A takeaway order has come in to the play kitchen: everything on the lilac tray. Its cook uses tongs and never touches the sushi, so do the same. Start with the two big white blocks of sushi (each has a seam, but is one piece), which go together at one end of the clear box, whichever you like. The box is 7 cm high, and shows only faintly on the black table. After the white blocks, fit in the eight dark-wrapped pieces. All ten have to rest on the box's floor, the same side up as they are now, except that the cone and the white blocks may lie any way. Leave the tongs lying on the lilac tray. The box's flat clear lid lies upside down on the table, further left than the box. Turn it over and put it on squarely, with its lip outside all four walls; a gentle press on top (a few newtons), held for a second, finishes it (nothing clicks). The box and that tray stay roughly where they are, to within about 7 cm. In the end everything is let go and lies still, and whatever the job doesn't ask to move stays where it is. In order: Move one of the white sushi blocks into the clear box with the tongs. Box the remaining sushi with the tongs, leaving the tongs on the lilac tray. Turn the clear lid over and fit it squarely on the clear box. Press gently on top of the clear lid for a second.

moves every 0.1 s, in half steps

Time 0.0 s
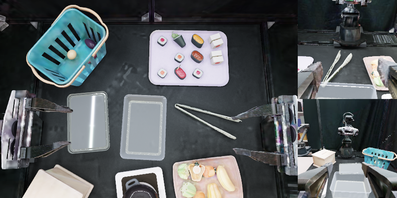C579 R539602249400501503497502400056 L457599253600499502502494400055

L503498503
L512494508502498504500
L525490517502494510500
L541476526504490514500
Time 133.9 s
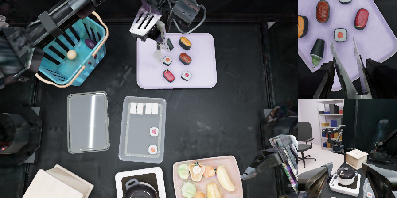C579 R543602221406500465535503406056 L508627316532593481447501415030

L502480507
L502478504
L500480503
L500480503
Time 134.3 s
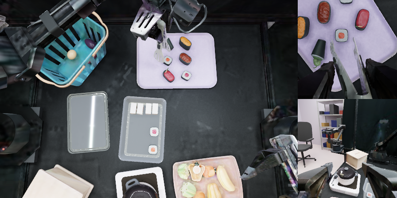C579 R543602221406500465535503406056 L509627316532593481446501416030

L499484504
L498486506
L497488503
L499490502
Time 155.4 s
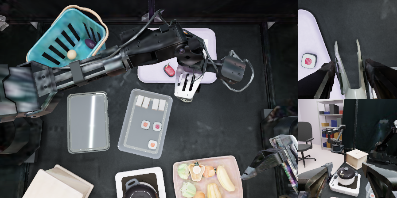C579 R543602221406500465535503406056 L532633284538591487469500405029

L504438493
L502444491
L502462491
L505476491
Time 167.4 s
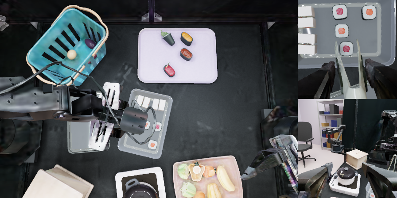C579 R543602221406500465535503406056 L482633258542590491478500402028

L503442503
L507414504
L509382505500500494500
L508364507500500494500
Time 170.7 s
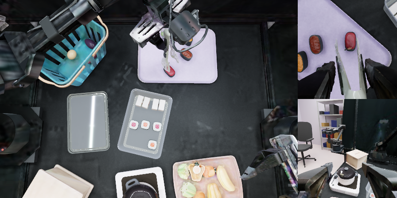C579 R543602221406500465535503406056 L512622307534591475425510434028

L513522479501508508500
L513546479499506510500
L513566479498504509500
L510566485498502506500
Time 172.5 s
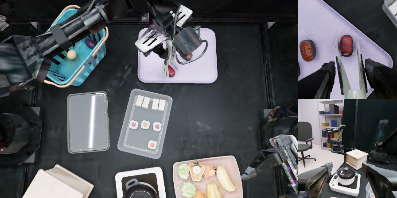C579 R543602221406500465535503406056 L514632305530592474423507436026

L500500500500500500471
L499500502500500500477
L500500500500500500477
L500500500500500500477
L499484502
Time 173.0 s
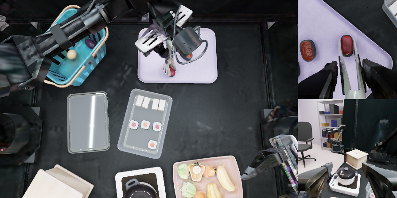C579 R543602221406500465535503406056 L513632304530592474423507436023

L498468499500498500490
L495440488500484500490
L490422478500472500490
L477406456500462500490
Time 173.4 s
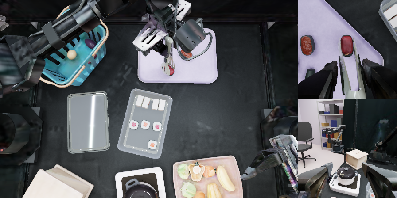C579 R543602221406500465535503406056 L512623302531592477431505428023

L465408437499456502490
L451432422497452500490
L442456415497452500490
L433482404497452500490
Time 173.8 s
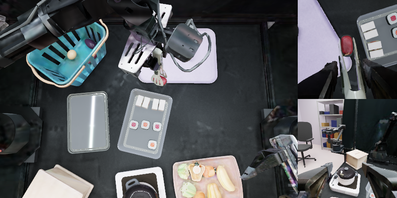C579 R543602221406500465535503406056 L503611288537592485455503411023

L425502400497454503490
L428512403497456503490
L432516408497460503490
L449516431499468502490
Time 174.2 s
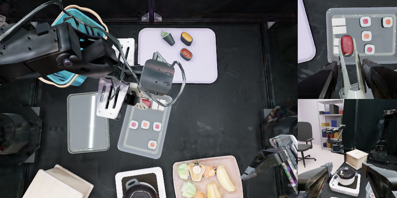C579 R543602221406500465535503406056 L492610273539592492479501402023

L463516451500476503490
L483516480500488503490
L495514496
L502514504
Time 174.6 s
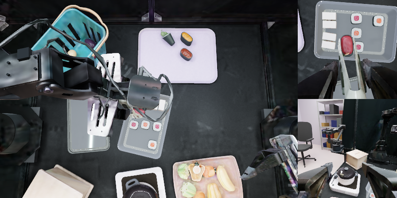C579 R543602221406500465535503406056 L487610266540591495487500401023

L503512505
L503512505
L503514505
L505512504
L503510503
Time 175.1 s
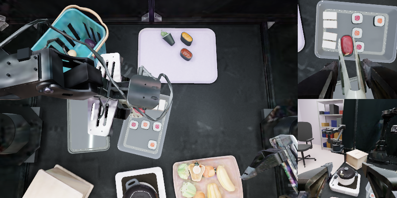C579 R543602221406500465535503406056 L487611266540591496488501401023

L503512503
L503506503
L502504501
hold
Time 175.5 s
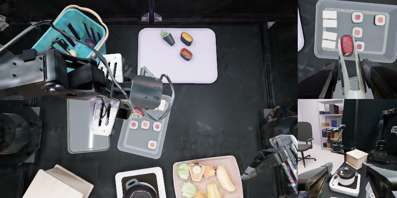C579 R543602221406500465535503406056 L487612266539592496488500401023

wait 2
L502516501
L502532501
L499554502
L496568502
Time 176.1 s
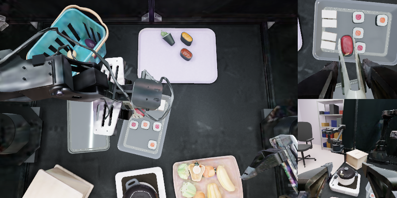C579 R543602221406500465535503406056 L487618266539592496488500401023

L496566502
L497556503
L497542503
L499532504
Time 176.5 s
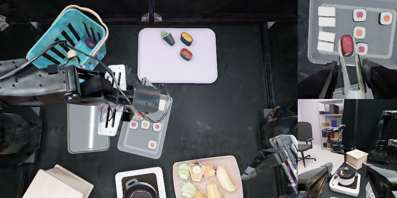C579 R543602221406500465535503406056 L487626266539592496488500401023

L499520504
L499512502
L499504502
L497502503
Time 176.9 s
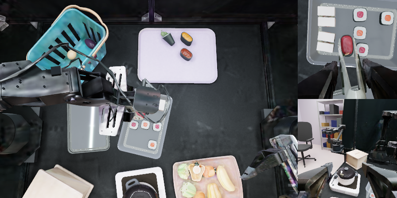C579 R543602221406500465535503406056 L487628266539592495488500401023

L497502503
hold
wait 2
L500500503500500500514
L500500503500500500506
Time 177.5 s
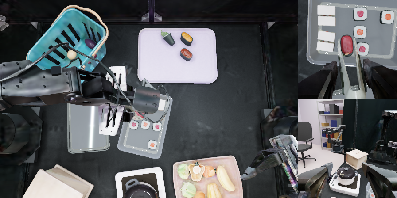C579 R543602221406500465535503406056 L487629266539592495488500401024

hold
hold
L500486500
L500472500
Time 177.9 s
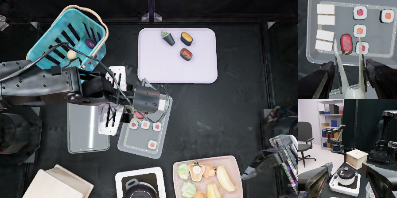C579 R543602221406500465535503406056 L486629266538592495488500401030

L503438500
L506408502
L520394517504504495500
L532388536507508492500
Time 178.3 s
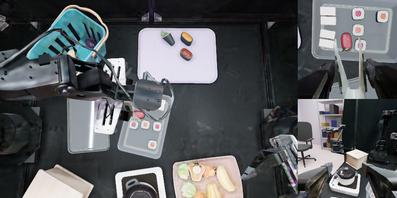C579 R543602221406500465535503406056 L488616268538593495486500401030

L557428568512516492500
L574470591514522493500
L584496605514524493500
L585500606512524492500
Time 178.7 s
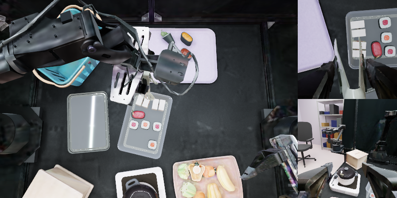C579 R543602221406500465535503406056 L500613283539592497472508404030

L580506600514524491500
L574514594512524489500
L570518590512522489500
L568520589511522491500
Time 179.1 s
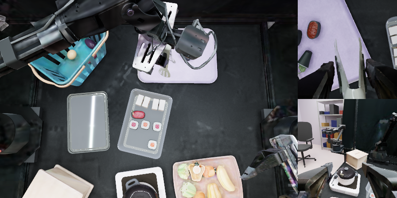C579 R543602221406500465535503406056 L512619300541591497458516411030

L564518588511520491500
L561518585509520489500
L550506565509516489500
L537498549508512491500
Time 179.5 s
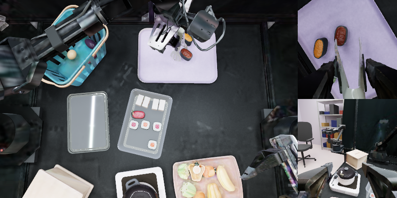C579 R543602221406500465535503406056 L521626314543590497448522417030

L523484523504508493500
L512476505502504494500
L504472498502502494500
L504472498502500494500
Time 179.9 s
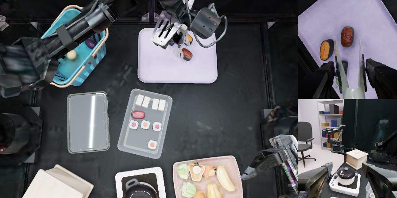C579 R543602221406500465535503406056 L523627316543590496447522418030

L504472498501500493500
L504472498502500494500
L503476497
L501480498
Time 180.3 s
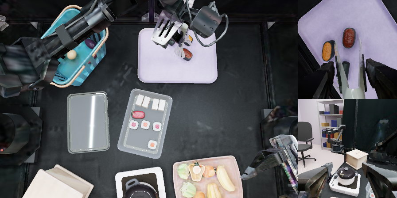C579 R543602221406500465535503406056 L523626316544590497447523419030

L500482497
L500484497
L500486497
L500488497
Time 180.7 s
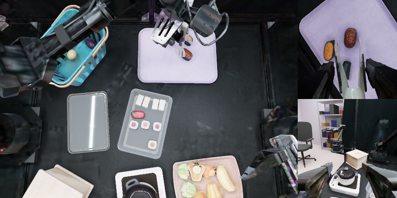C579 R543602221406500465535503406056 L523624316545589497447524419030

L500494500
hold
hold
hold
L500502503491506495500
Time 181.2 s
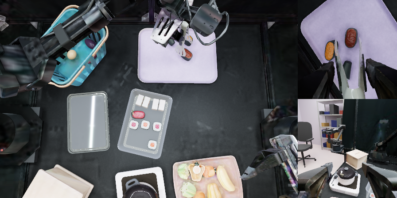C579 R543602221406500465535503406056 L523624316545589497447525419030

L500506506485512490500
L502528510487512491500
L502554515488508495500
L503564508492504501500
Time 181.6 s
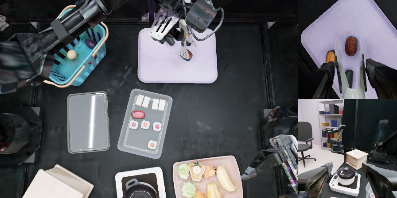C579 R543602221406500465535503406056 L524625317551585489443524421030

L504562501496502505500
L501552498498500506500
L500544500498500506500
L500534497496500505500
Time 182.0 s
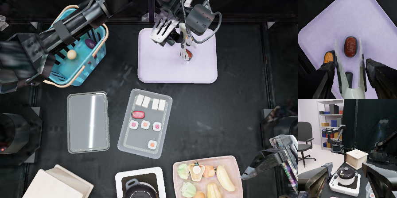C579 R543602221406500465535503406056 L525629317551585489443523421030

L498528499496502505500
L498528496496502505500
L498526496498502506500
L500524497
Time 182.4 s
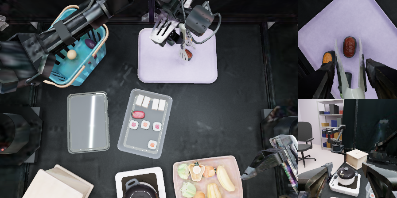C579 R543602221406500465535503406056 L524630317550586488443522421030

L500520500
L500512500
L500504500
hold
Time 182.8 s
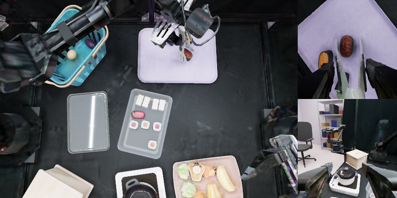C579 R543602221406500465535503406056 L524632317548587487442521421030

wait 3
L502496501
L503496500
hold
hold
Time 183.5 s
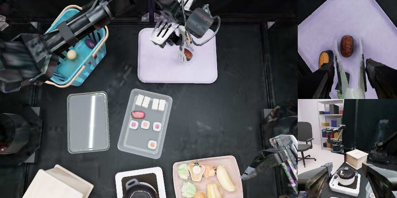C579 R543602221406500465535503406056 L524632317548587487442521421030

hold
hold
L500500500498500499469
L500500500498500499469
L500500500500500500477
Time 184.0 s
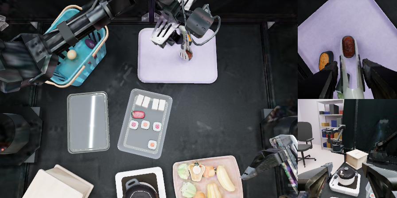C579 R543602221406500465535503406056 L525632317549586487442521421023

L498500499500500500477
L499500502500500500477
L498482499500498500490
L497466497500496500490
L492438482500488500490
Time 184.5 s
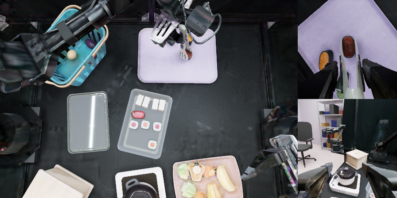C579 R543602221406500465535503406056 L524631317548587487443520421023

L486420464499482502490
L472414435497484503490
L456422414498486506490
L448432407496488507490
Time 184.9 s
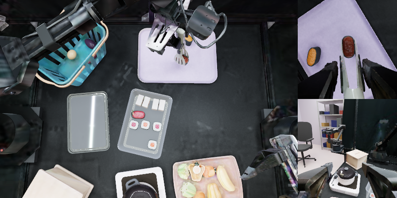C579 R543602221406500465535503406056 L520621308547588490451516415023

L447438406496488507490
L443450407493488508490
L441458406493488508490
L434474400493488505490
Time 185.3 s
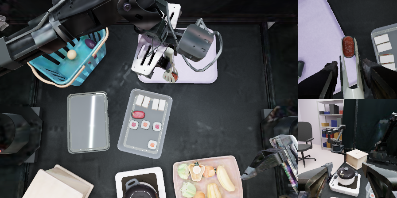C579 R543602221406500465535503406056 L510612290543590489458509410023

L425488392495488503490
L420496388496488502490
L420504388495488503490
L420506388495488503490
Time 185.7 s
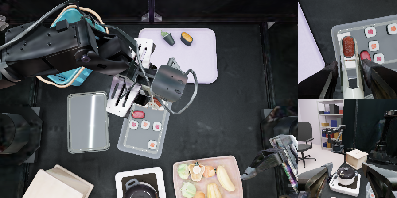C579 R543602221406500465535503406056 L498610270543590489465505407023

L420508388495490503490
L423510393496490505490
L427512399496490505490
L444512424497492503490
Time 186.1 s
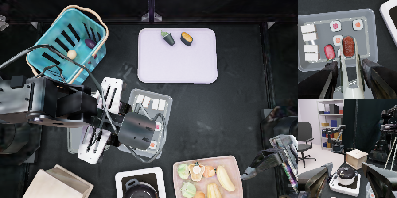C579 R543602221406500465535503406056 L485610251543590488471501404023

L460514446
L477514475
L490514494
L496512502
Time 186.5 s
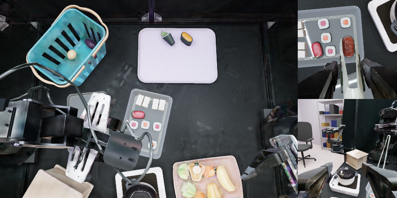C579 R543602221406500465535503406056 L481610246543589488471501404023

L497512503
L499512502
L499512502
L500508500
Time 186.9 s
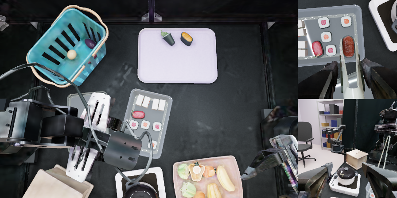C579 R543602221406500465535503406056 L481611246543590488472501404023

L500506500
L500506500
L500506500
L500504500
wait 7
L504516498499498502490
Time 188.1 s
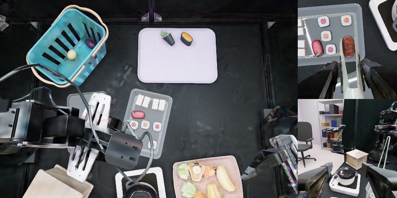C579 R543602221406500465535503406056 L481612246542590489472501404023

L510532498
L505554497
L501566496
L498562496
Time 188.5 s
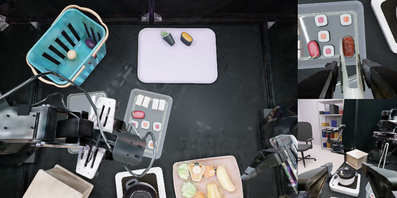C579 R543602221406500465535503406056 L482621246542590489473500404023

L500552497
L501540498
L500530500
L500516500
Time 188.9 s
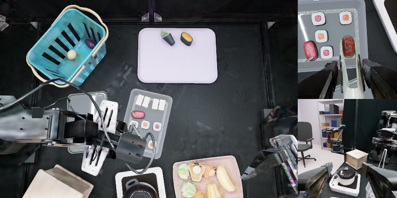C579 R543602221406500465535503406056 L482628246542590489473500404023

L500506500
hold
hold
L500500500502502501514
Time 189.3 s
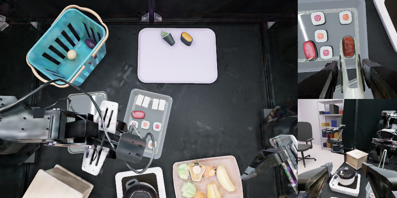C579 R543602221406500465535503406056 L482628246542590489473500404023

L500498500502502501506
L501500498
L503496500501500498495
L503482500
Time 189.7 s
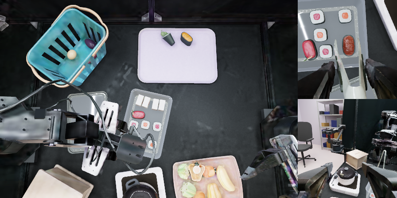C579 R543602221406500465535503406056 L481629245541591489473500404029

L504468501
L503440500
L504416501
L512396513501500496500
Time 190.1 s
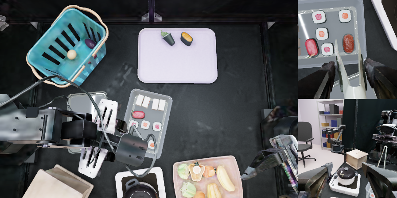C579 R543602221406500465535503406056 L482621246539591489472500404029

L519386527502502494500
L538420565508506494500
L555464601512508495500
L563494622514508496500
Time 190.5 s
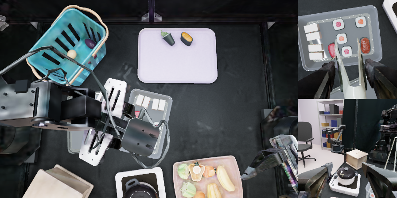C579 R543602221406500465535503406056 L487610253541591491466506406029

L565498623514508496500
L565500620514508493500
L563500619514508493500
L563498619514508493500
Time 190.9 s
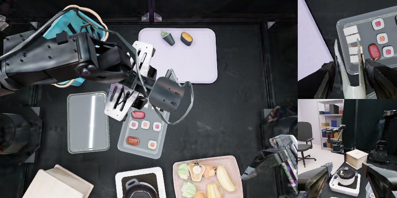C579 R543602221406500465535503406056 L499613276542591497458516410029

L560500619514508493500
L554506614512508492500
L550510610511508491500
L547512607509508489500
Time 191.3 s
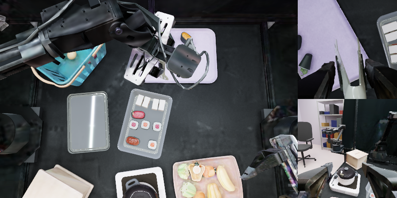C579 R543602221406500465535503406056 L509617294543590500452523416029

L546510609511506488500
L544512610511506488500
L546510609511508488500
L544508605511508488500
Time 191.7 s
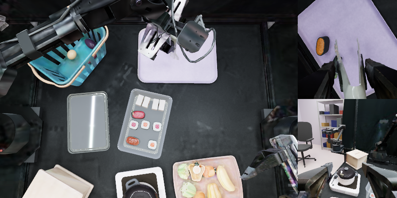C579 R543602221406500465535503406056 L516622309547588502448530420029

L539506601511506488500
L530500582509504489500
L520492565508502491500
L510482538504500493500
